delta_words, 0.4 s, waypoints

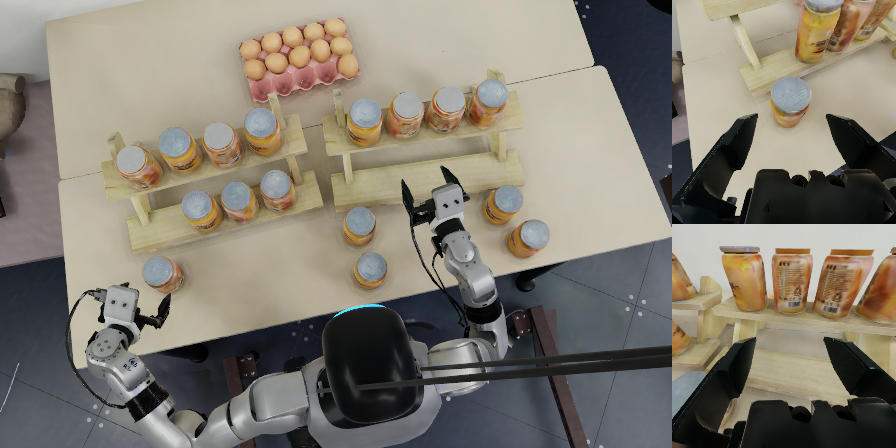R 165 1119 367, -34 20 92, 94 1 35, 74. L -348 1164 159, 20 61 76, 97 -1 -25, 78. Camera 1270, 0 97 24, 100 0 0

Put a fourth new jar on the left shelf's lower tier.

R right 0 close 1 L right 11 down 45 away 41 ccw 1 open 1
